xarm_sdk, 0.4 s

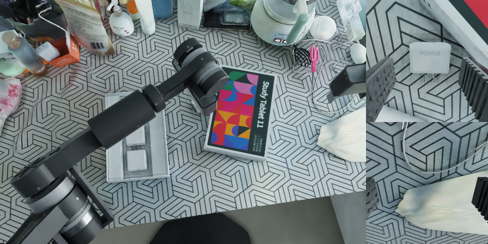R 482 -433 104, 0 -1 -100, -2 -100 1, 80. L 560 -52 58, 5 -13 -99, -93 -36 0, 54. Camera 248 46 840, 31 -5 -95, -17 -99 0
right.set_servo_cartesian([482.4, -433.4, 104.3, 179.6, 0.1, -1.2])
right.set_gripper_position(850)
left.set_servo_cartesian([559.6, -52.0, 57.7, -179.9, -8.0, -69.2])
left.set_gripper_position(573)

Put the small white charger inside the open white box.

right.set_servo_cartesian([482.5, -433.5, 104.3, 179.7, 0.1, -1.2])
left.set_servo_cartesian([558.6, -53.1, 43.6, -180.1, -7.8, -69.3])
left.set_gripper_position(570)
